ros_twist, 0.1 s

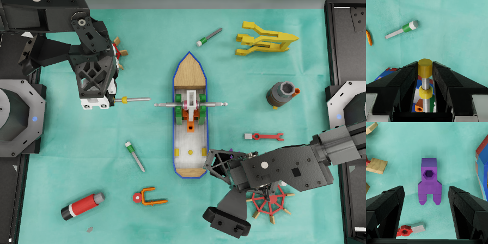R -135 -115 60, -2 -1 -100, 37 93 -2, 43. L 21 169 147, -39 2 -92, 92 7 -39, 13. Camera -133 2 687, 19 1 -98, 1 -100 -1

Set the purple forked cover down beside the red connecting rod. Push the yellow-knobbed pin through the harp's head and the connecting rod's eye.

right_twist: {linear: {x: -0.016, y: 0.005, z: 0.005}, angular: {x: -0.13, y: -0.32, z: 0.01}}
right_gripper: {position: 0.044}
left_twist: {linear: {x: 0.000, y: 0.000, z: 0.000}, angular: {x: 0.00, y: 0.00, z: 0.00}}
left_gripper: {position: 0.000}
